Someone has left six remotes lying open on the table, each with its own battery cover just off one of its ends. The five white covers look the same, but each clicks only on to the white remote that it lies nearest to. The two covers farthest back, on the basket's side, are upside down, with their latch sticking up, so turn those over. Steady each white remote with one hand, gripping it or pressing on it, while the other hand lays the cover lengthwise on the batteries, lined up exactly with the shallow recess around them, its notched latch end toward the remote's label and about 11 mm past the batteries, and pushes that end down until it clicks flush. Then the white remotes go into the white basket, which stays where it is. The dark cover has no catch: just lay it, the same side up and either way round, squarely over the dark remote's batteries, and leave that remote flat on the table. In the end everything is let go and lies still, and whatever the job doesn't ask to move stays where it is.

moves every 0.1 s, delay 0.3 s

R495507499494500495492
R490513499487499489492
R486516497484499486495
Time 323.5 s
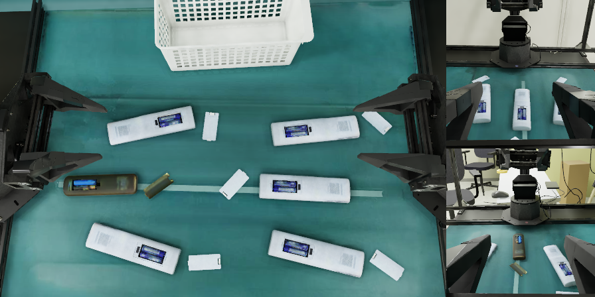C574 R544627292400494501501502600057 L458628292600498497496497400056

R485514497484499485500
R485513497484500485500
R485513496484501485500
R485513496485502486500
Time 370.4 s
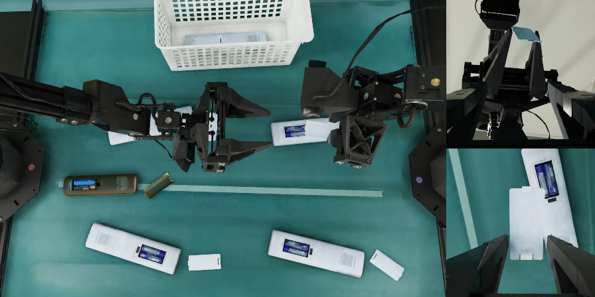C574 R545669305475597506517498599027 L519664304600509496503513599048

R488489495500496502500 L506499500507502496500
R488488495500497502500 L506499500507502496500
R488488495500497502500 L506499500507501496500
R489489494500497502500 L506499501506501496500
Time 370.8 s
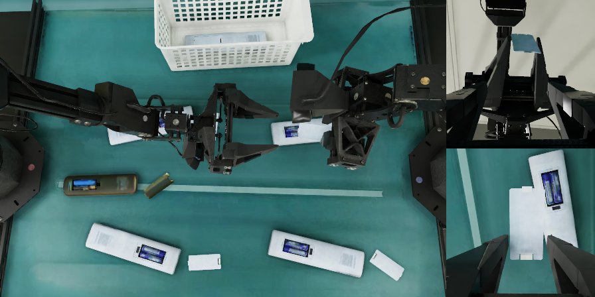C574 R542667304476597505513498599027 L522664303600505494505508600048

R490489495500497502500 L504498501505501497500
R493491496500498502500 L501497500503501498500
R495492497 L500497501
R495491498500499503500 L499498502
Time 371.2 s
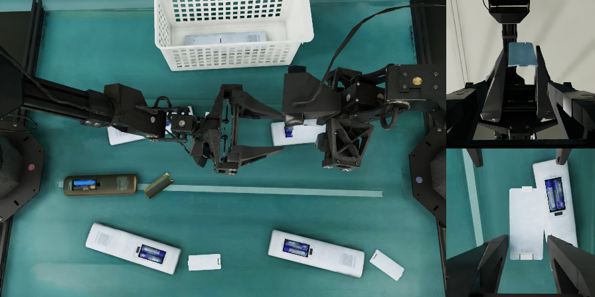C574 R540666303477597504510498599027 L524665303600501492508501600048

R495491498500499503500 L499498502
R496492498499499503500 L499498502
R497494497 L499498502
R498495499 L499498502
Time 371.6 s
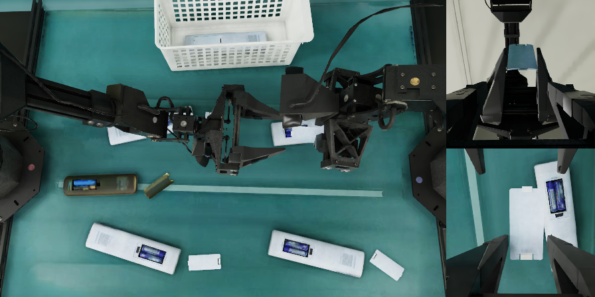C574 R539666303477597504510498600027 L525665302600500492508500600048

R499496500 L499499501
R499497500
hold
hold
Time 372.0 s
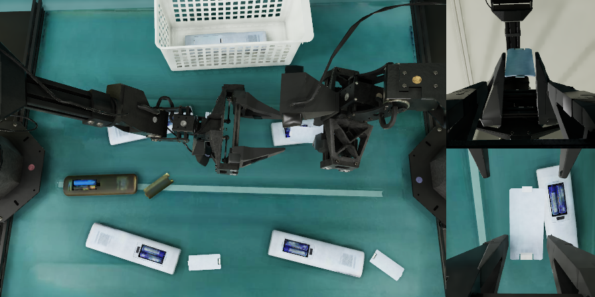C574 R538664302476597503509499600027 L525664302600500491509499600048

hold
L505499500500500500492
L510499499500500500492
L514499499500500500495
L513501498
L510502498
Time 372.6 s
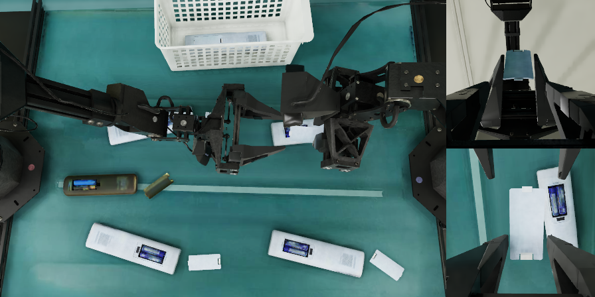C574 R538664302475597503509499600027 L525664303600499492508498600043

L509502496
L510503496
L511502495
L511502495
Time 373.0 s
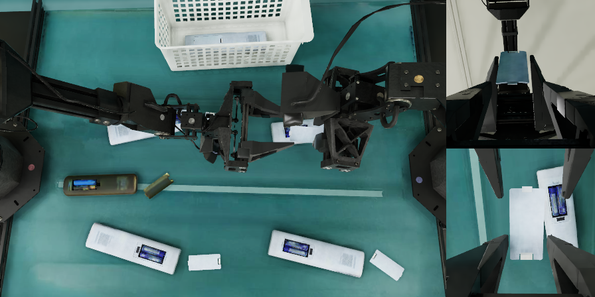C574 R538664302475597503509499600027 L529663304600499492508498600040

L508502496
L505502496
L504502495
L503503496
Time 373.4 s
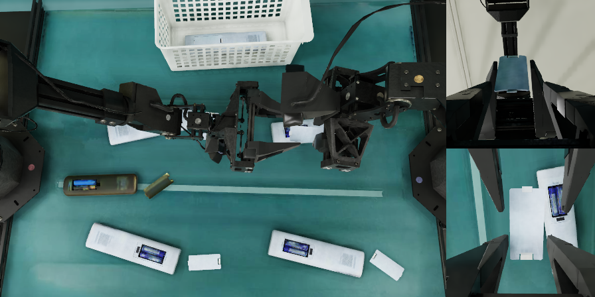C574 R538664302475597503509499600027 L531663303600499492508497600040

L503502496
L503502496
L502501496
L501500497
hold
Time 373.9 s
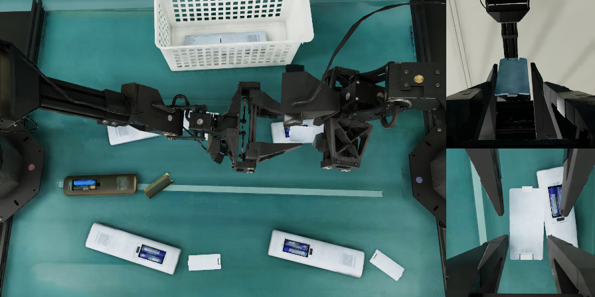C574 R538664302475597503509499600027 L532663303600499492508497600040

hold
hold
hold
L500500500500500500495
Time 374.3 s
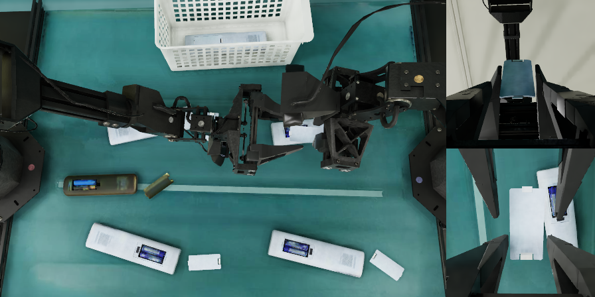C574 R538664302475597503509499600027 L532664302600499492508498600040

L500500500500500500495
L500500500500500500490
L500500500500500500490
L500500500500500500490
L500500502500499500490
L500500502500499500490
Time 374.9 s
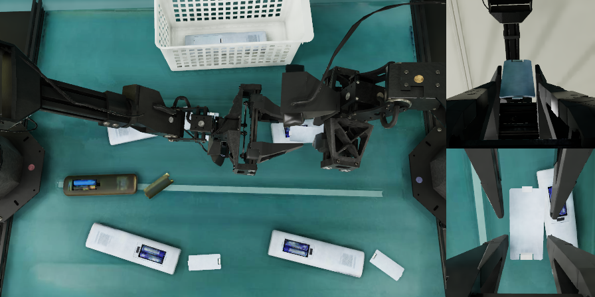C574 R538664302475597503509499600027 L532664302600499492508498600030

L500500502500499500495
L500500502500500500495
L500500501500500500495
L500500500500500500505
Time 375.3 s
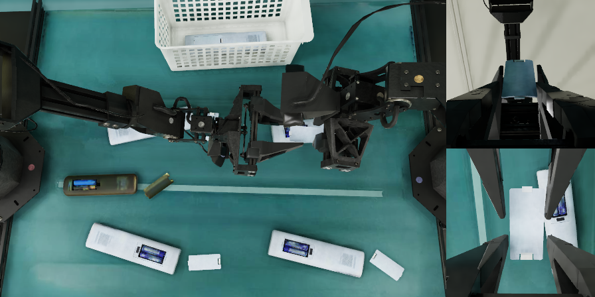C574 R538664302475597503508499600027 L532664302600499492508498600026

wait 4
R500500500501500500514
R500500500500500500514
R500500500500500500509
hold
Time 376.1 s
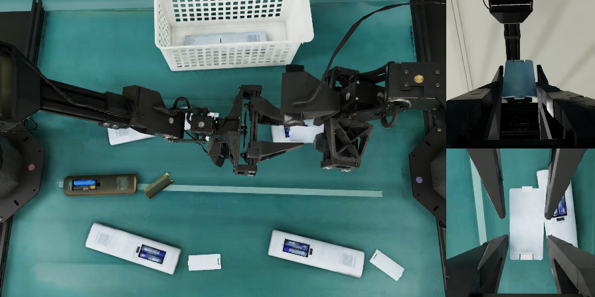C574 R538664302475597503508499600029 L532664302600499492508498600026

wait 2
R500495500
R500491499
R500489499
R500489500 L500500500494500500500
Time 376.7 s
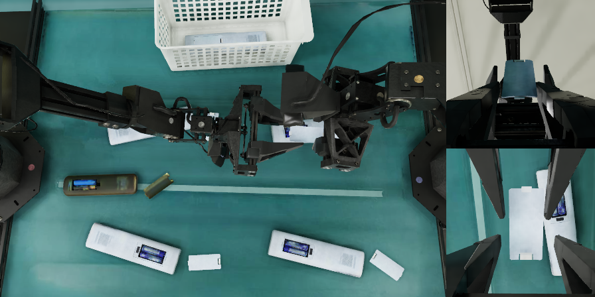C574 R538664302475597503508499600039 L532664302600499492508498600026

R500490500500500501500 L500500500487500501500
R500490499500500502500 L500499500483500501500
R500489499500500503500 L500499500482500501500
R500491500 L500499500486500500500
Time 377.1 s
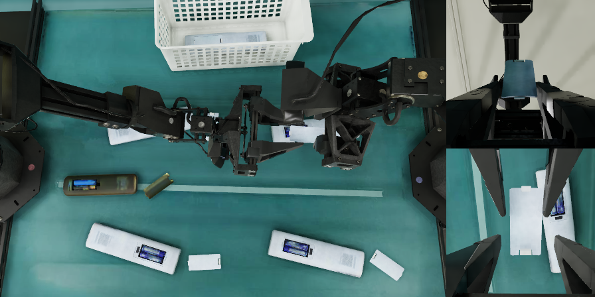C574 R538661302475597503508499600039 L532664302600500492508503600026

R500494500 L500499500469500501500
R501497500 L500500500450500503500
R501498500 L500499500440500503500
R500498500 L500499499438500504500
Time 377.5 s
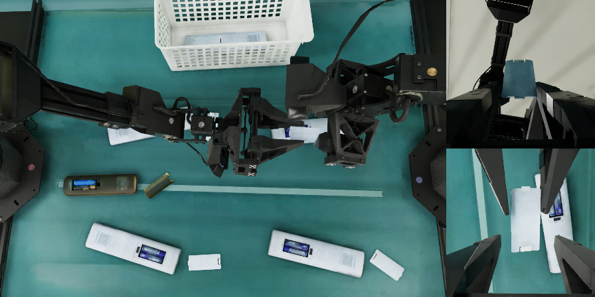C574 R537658303473596503508499600039 L532664302600500492508527596026

L500499499437500504500
L500498500438500503500
L500497500438500503500
L500497500438500503500
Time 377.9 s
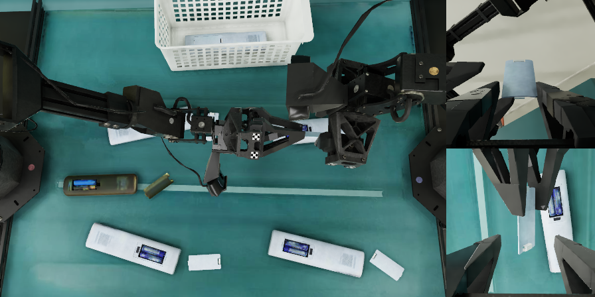C574 R538658302472596503508499600039 L532664303600500492504586551026

L500497499437500503500
L500497499437500503500
L499497499438500503500
L500497499438500503500
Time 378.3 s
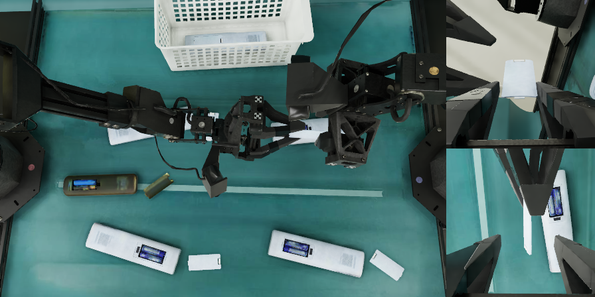C574 R538658302472596503508499600039 L533664303600500493498596472026

L500497499438500503500
L500497499438500503500
L500496499462500502500
L500496500485500500500
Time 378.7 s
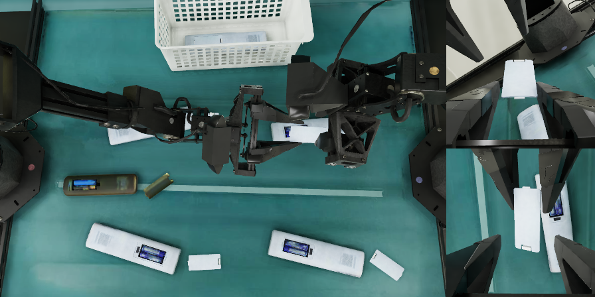C574 R538658302472596503508499600039 L533665303600501492493553416026

L500496500
L499496500
L499496500
L500496500
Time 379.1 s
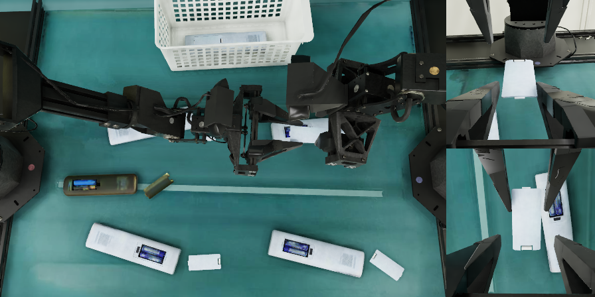C574 R538658302472596503508499600039 L533665303600501492492502400026

L500496500
L500497500
L500498500
L500498500
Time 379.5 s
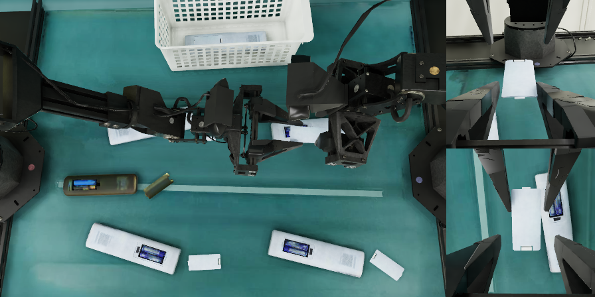C574 R537658302472596503508499600039 L533665303600501492492502400026

L500498500
L500498500
L500498500
L500498500
L500498500
L500498500
L500498500
L500498500
L500498500
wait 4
R500505500
R501509500
R502513500
R503513500
R503513499
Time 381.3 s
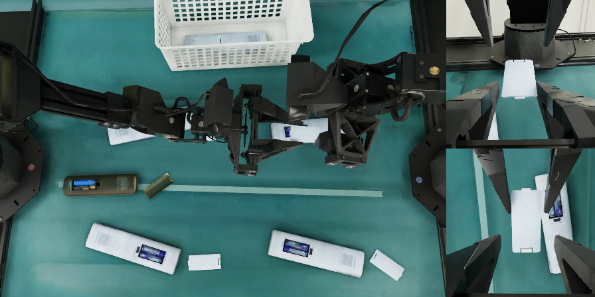C574 R537658303471596503509499600039 L533664303600500492492502400026

R504514499
R504516499
R503516500
R503513500
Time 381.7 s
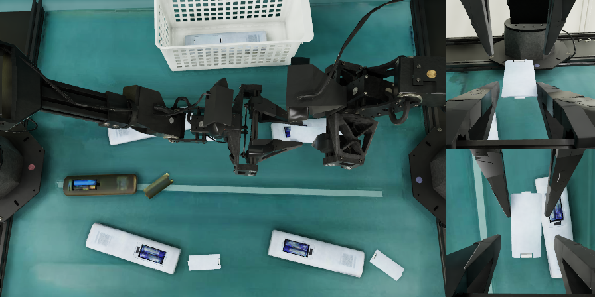C574 R537660303470595504509499600039 L533664303600500492492502400026

R504511500
R504509500
R504508500
R504507500
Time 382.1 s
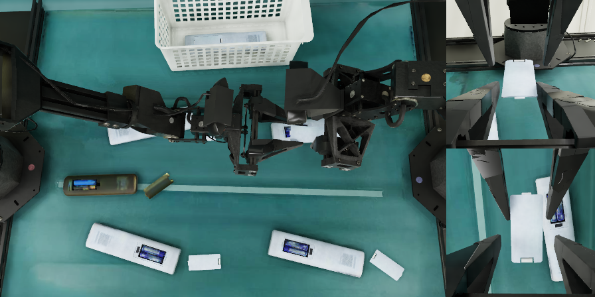C574 R537662303470595504509499600039 L533664303600500492492502400026

R504507500
R503506500
R502504500
hold
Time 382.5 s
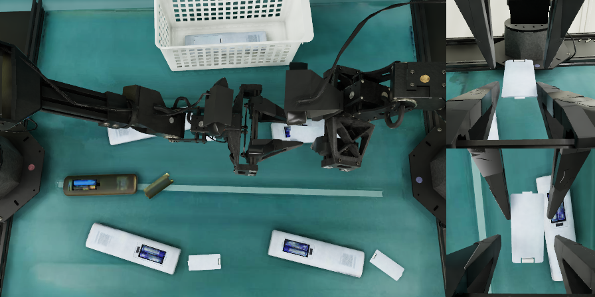C574 R537663302471596503509499600039 L533664303600500492492502400026

hold
hold
hold
R500500500500499499495
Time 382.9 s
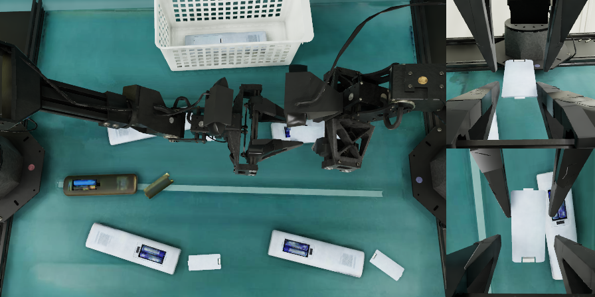C574 R538664302472596503508499600039 L533664303600500492492502400026

R500501500500499499495
R500500500500500500490
R499499501500500500490
R499499501500500500490
R499499500500500500490
R499499499500500500490
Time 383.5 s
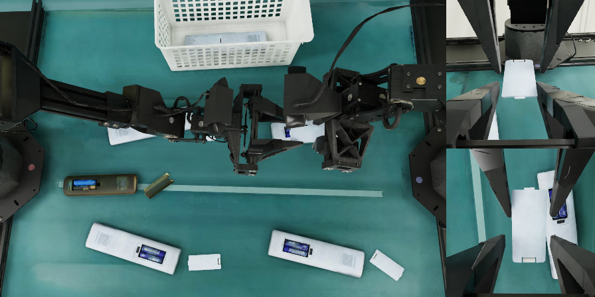C574 R538665302473596503508499600030 L533664303600500492492502400026

R499499499500500500495
R499499499500500500495
R499499500500500500495 L500500500501500500514
R499499500500500501505 L500500500501500500510
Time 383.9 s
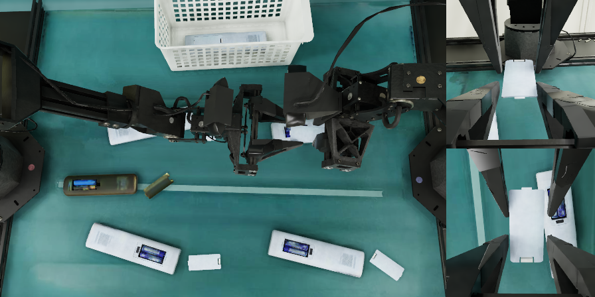C574 R538665303473596503508499600027 L533664303600500492492502400026

L500501500500500501505
hold
hold
hold
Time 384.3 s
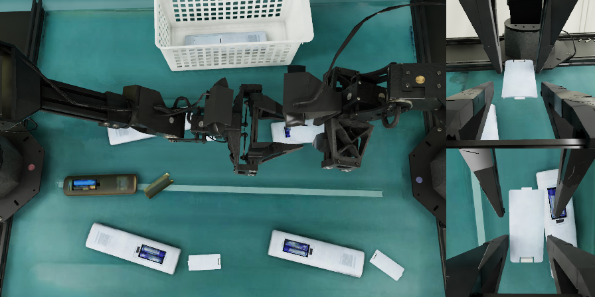C574 R538665303473596503508499600027 L533664303600500492492502400036

hold
hold
hold
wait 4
R505501499 L496509500500500505520
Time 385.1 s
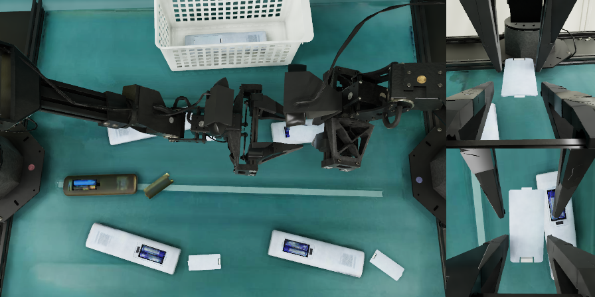C574 R538664303472596503508499600027 L533664303600501492492502400036

R508500499 L492519501501500510520
R509501499 L490524502501499513511
R509502499 L491526503500499513500
R509513505499498500500 L493525505500498512500
R509522509497495501500 L495525507500496512500
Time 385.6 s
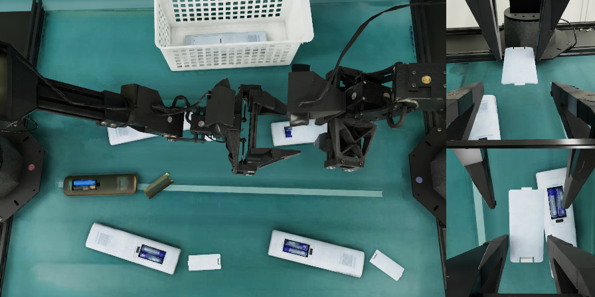C574 R539664302472596503508499600027 L532667303599507492492503400055

R507532516497495502500 L496527510500495513500
R504536519497496503500 L497529511500494514500
R503535516497497503500 L499528510500495513500
R503534516498497503500 L500528510499495513500
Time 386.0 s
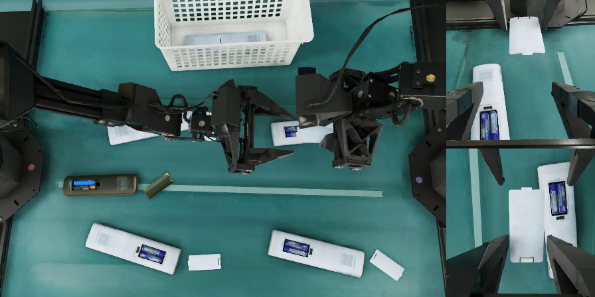C574 R542668304470595500503501600027 L530675305598521496495502400055

R503533514499498502500 L500529510499495512500
R504530513500499502500 L499529510499496511500
R503525510500499501500 L499526507500497510500
R503517507 L499522505500498508500
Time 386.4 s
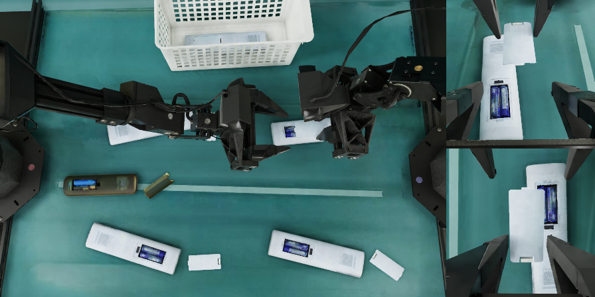C574 R542678309466594497497502600027 L530680308594533501501502400055

R503515505499500500500 L500520504500498506500
R503514505500499500500 L500519503500499506500
R503514505 L499519503499499506500
R504513504 L499518503499499506500
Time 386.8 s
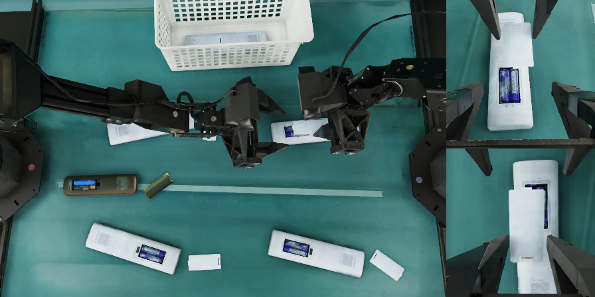C574 R543686313463593497494501600027 L529686312590543505505502400055

R504512504 L499518503499498505500
R504512504500500499500 L499518503499498505500
R503512504 L499517502499499505500
R504510502 L500516501500499505500
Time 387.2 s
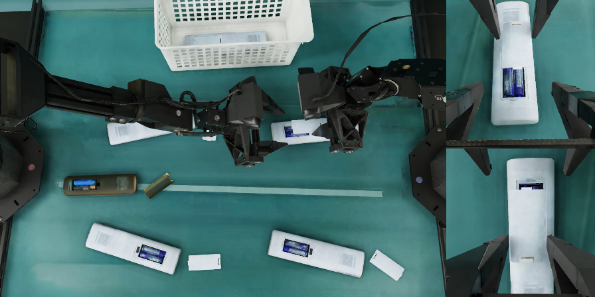C574 R543689315462593497493501600027 L529688313588547507507502400055

R503507501 L499514501500500503500
R503505500 L499512500
R504505500 L499511499
R504504500 L499511499
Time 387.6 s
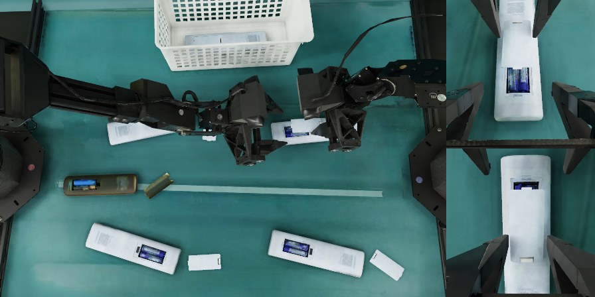C574 R543691316462593497492500600027 L529690314586550508508502400055

R504505500 L499511499
R502503500 L500508499
R502502499 L500505499
R501501499
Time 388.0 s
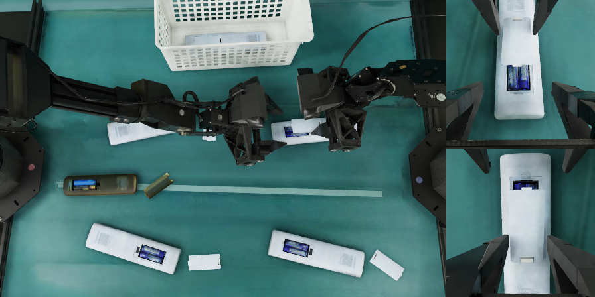C574 R543692316463593497492500600027 L529692314586551508508502400055

hold
hold
hold
R498503500 L503504501500499501500
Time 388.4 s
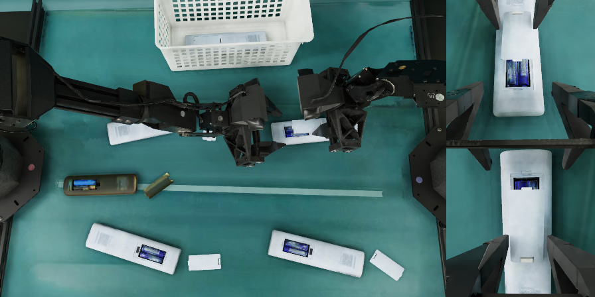C574 R544692316463593497493501600027 L529693314585552508508502400055

R497505500500499501500 L506509502500498501500
R497504500 L505507502
R497505500 L502508501
R497505500 L501509499
R497505499 L500509499
R497504499 L500508499
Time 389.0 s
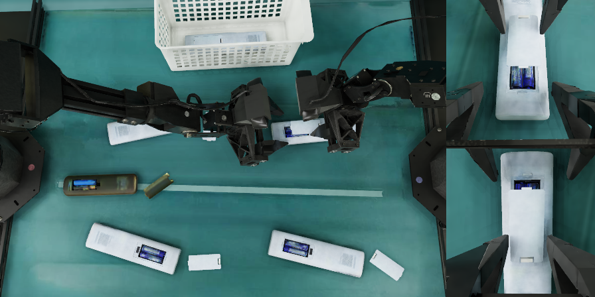C574 R543694316463593496492501600027 L531695315585552509511501401055

R496504499 L500507499
R496504499 L501508499
R496503499 L501507499
R496501498 L500504499
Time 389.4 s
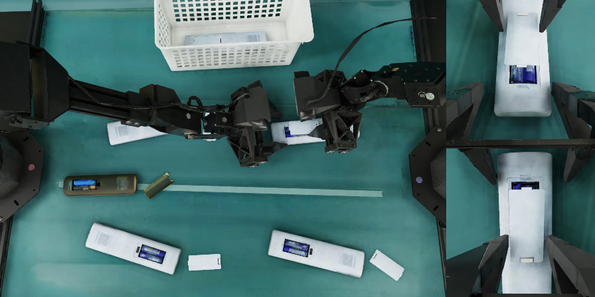C574 R543696316463593496493501600027 L531699315585552510511501401055

R497500498
R497499498
R497499498
R497499498
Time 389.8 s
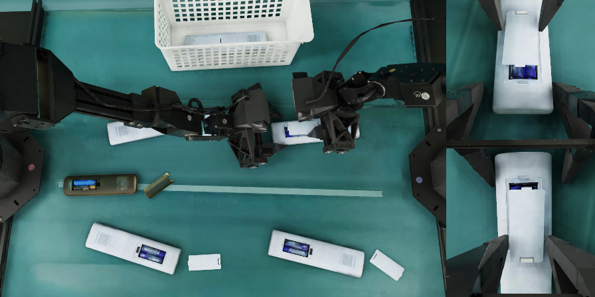C574 R542697316463593496493501600027 L531701315585552510511501401055

R497499498
R498499499
R498498500
hold
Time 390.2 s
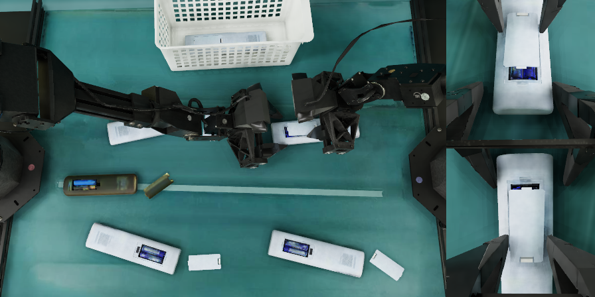C574 R542697316463593496492501600027 L531701315585552510510501401055

hold
hold
hold
hold
hold
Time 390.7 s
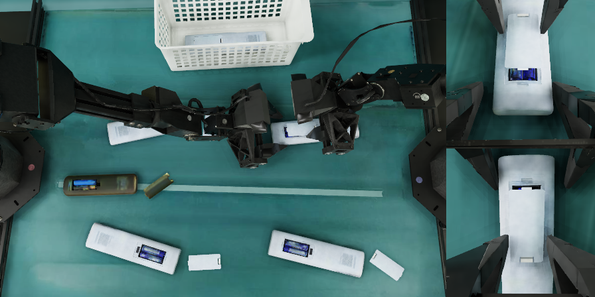C574 R542697316463593496492501600027 L531701315585552509510502401055

R497501501500499500500 L500500500500500500477
R494501502 L500500500500500500477
R495501501500498500500 L500500500500500500485
L500500500500500500485
L500500500500500500485
hold
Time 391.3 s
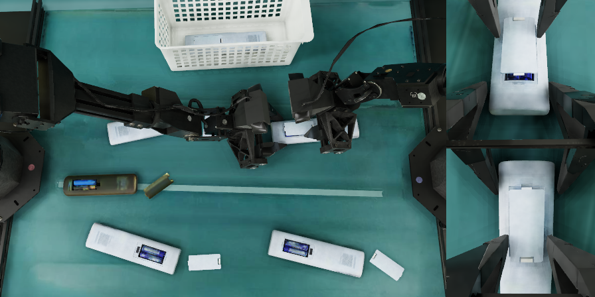C574 R540697316463593496491501600027 L531701315585552509510502401048

hold
hold
hold
R500500500500501500500
R499500500500503500500
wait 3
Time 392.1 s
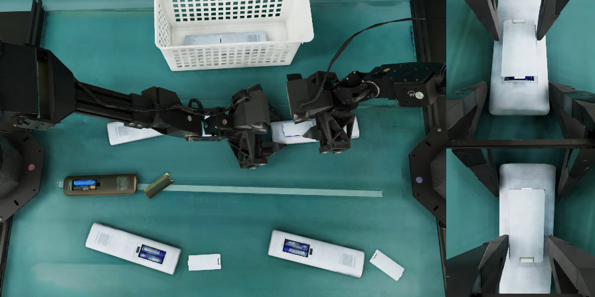C574 R540697316463593496490501600027 L531701315585552509510502401049

hold
R500501500500500500490
hold
R501503500500500498490
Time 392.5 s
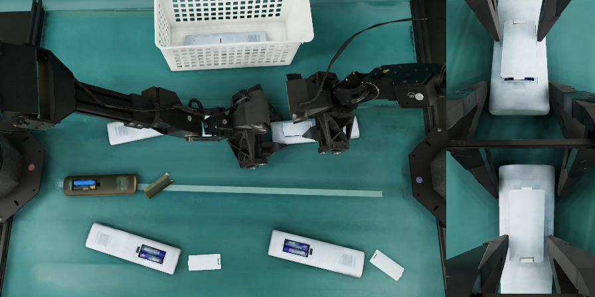C574 R540697316463593496492501600027 L531701315585552509510502401049

R502505499
R503507499500500498490
R504509498499500497490
R503508499
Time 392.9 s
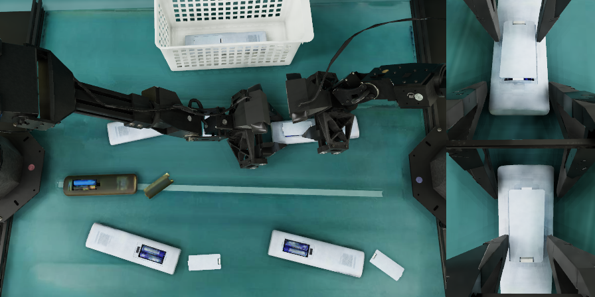C574 R540697316463593497492501600027 L531701315585552509510502401049

R503506499
R502505499
R503505499
R502505499
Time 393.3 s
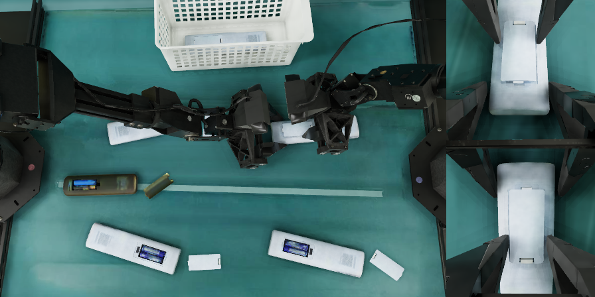C574 R540698316464593497492501600026 L531701315585552509510502401049

R502505499
R502505499
R502505499
R501502500499499498515
R500500500499499498515
R501494501500500499511
R501488501
R500489501
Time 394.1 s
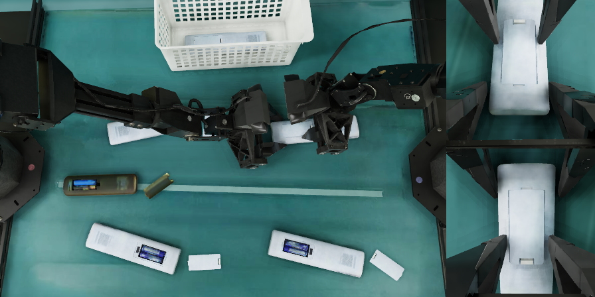C574 R540698316464593496492501600029 L531701315585552509510502401049

R499492500
R499495501
R498496501
R498496501
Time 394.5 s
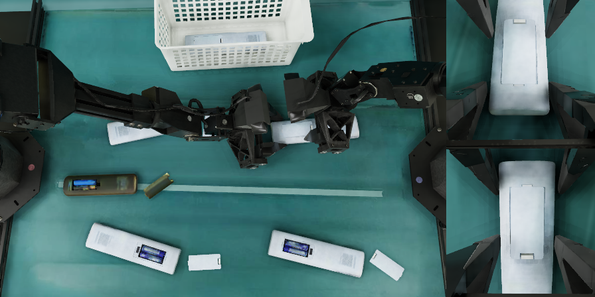C574 R540697316466594496492502600040 L531701315585552509510502401049

R498496501
R499497500
hold
hold
hold
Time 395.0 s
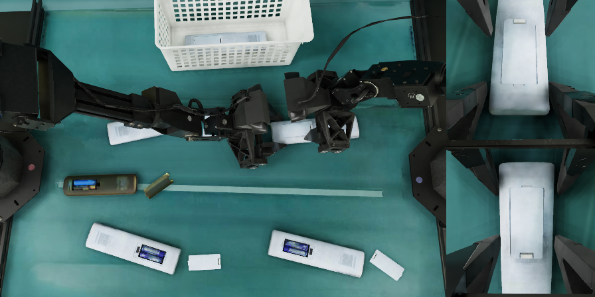C574 R540696316466594496492501600040 L531701315585552509510502401049

R500499500501500496500
R500499500502500492500
R505499500502499493500
R511501501501499496500
R510501502501500498467
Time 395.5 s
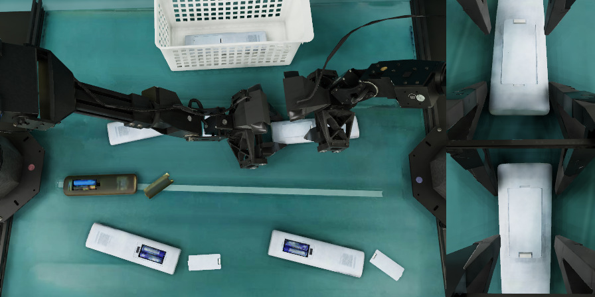C574 R540695316468595497493501600040 L531701315585552509510502401049

R507502501500500499467
R506503501500500499480
R506504501
R506504501
